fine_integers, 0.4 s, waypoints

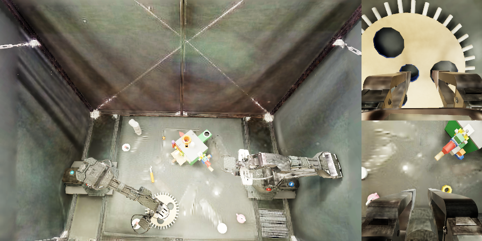R -2 -255 275, 0 29 -96, 100 0 0, 17. L -154 111 20, 0 -1 -100, 58 82 -1, 31. Camera -223 0 1250, 44 0 -90, 2 -100 1
-210,-25494,27493,-20657,-20628,-3073,1667,-15424,11062,1982,9500,29939,-113,3105

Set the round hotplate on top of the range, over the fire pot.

-221,-25495,27472,-20630,-20650,-3073,1730,-15336,11337,1728,9482,29909,-67,2998
